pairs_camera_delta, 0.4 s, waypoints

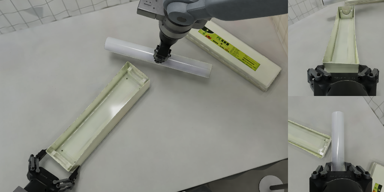R 41 -112 979, -15 26 95, 29 -91 29, 37. L -218 168 990, 35 -46 82, 83 55 -4, 92. Camera 1021, 0 -29 -96

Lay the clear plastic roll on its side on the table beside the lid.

R: position x=+42 y=-29 z=+45 rotation rx=+1.3 ry=+5.0 rz=+17.0 grip=-37 | L: position x=+0 y=+0 z=+0 rotation rx=+0.0 ry=-0.1 rz=+0.0 grip=-41
